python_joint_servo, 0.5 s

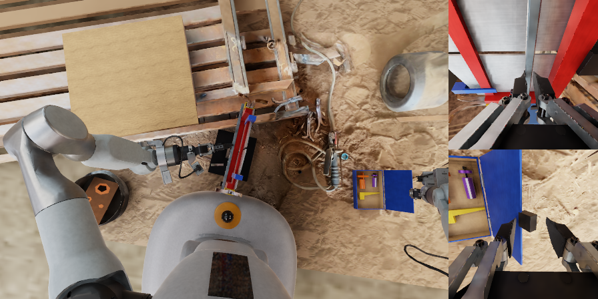R joints -23 15 -54 59 66 -35 -8, 282 -740 156, 4 -31 -95, 12 -94 31, 41. L joints 163 54 -52 -90 22 9 -68, 348 27 328, 31 -95 -9, 1 10 -100, 10. Camera 258 37 1233, 8 1 -100, 13 -99 0
right.servo_j([-0.407, 0.259, -0.939, 1.034, 1.153, -0.613, -0.135])
right.gripper.move(0.041)
left.servo_j([2.846, 0.950, -0.904, -1.572, 0.376, 0.156, -1.195])
left.gripper.move(0.010)

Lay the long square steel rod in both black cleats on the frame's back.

left.servo_j([2.847, 0.966, -0.891, -1.558, 0.366, 0.155, -1.215])
left.gripper.move(0.000)
